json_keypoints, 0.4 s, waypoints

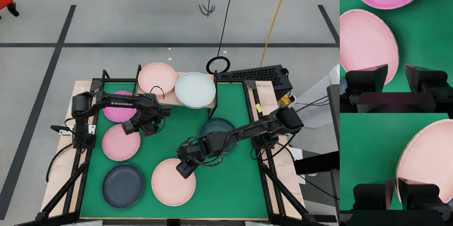R -140 -72 81, -26 28 -92, -62 68 39, 5. L 41 175 69, -18 33 -93, 46 -80 -38, 30. Camera -238 11 906, 41 1 -91, 1 -100 -1
{"right": {"points": [-108.5, -105.9, 191.8, -132.0, -80.2, 76.3, -147.7, -63.2, 86.0]}, "left": {"points": [63.1, 135.3, 180.3, 52.3, 155.1, 59.9, 29.6, 195.0, 78.7]}}

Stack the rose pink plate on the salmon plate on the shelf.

{"right": {"points": [-110.1, -104.0, 189.5, -133.8, -76.7, 74.7, -146.0, -62.8, 82.2]}, "left": {"points": [63.6, 135.0, 176.3, 53.1, 155.3, 55.9, 30.1, 195.0, 74.8]}}
